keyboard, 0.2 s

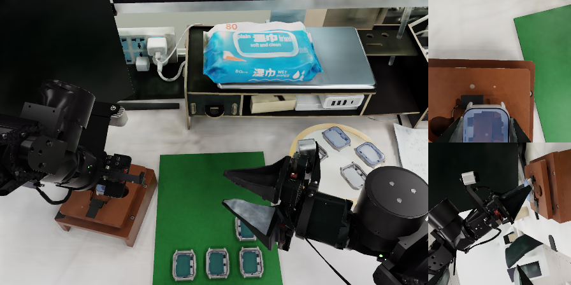R 23 418 231, -92 11 38, 2 97 -23, 48. L -170 513 308, 15 91 39, 97 -6 -24, 36. Camera 604, 0 80 60, 100 0 0

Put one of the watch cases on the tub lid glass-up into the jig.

R> x1 L> a4 f3 w1 e1 j2 x11
